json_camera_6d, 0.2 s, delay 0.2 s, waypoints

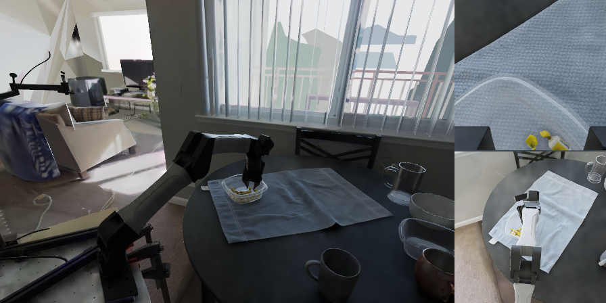R 102 155 1015, 8 57 82, 95 21 -24, 25. Camera 587, 0 -92 -40
{"arm": {"position": [0.102, 0.155, 1.015], "rotation": [0.311, -0.793, 0.523, 0.947, 0.213, -0.240], "gripper": 0.025}}

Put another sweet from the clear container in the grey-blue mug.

{"arm": {"position": [0.100, 0.167, 1.017], "rotation": [0.314, -0.792, 0.523, 0.946, 0.213, -0.245], "gripper": 0.024}}
